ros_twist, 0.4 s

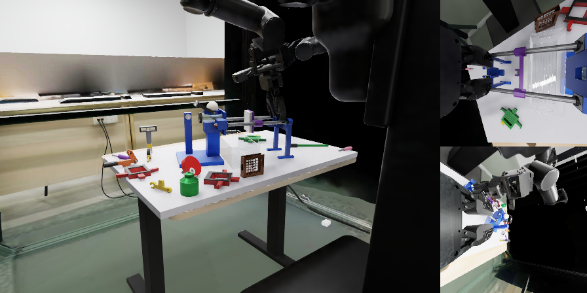R 487 -100 289, -19 93 -32, 98 15 -13, 22. L 317 -74 138, -9 -24 -97, 93 -37 0, 32. Camera -407 690 313, 79 -55 -26, -57 -82 0

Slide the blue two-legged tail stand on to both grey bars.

right_twist: {linear: {x: 0.000, y: 0.000, z: 0.000}, angular: {x: 0.00, y: 0.00, z: 0.00}}
right_gripper: {position: 0.023}
left_twist: {linear: {x: 0.006, y: 0.010, z: 0.002}, angular: {x: 0.00, y: 0.00, z: 0.00}}
left_gripper: {position: 0.000}
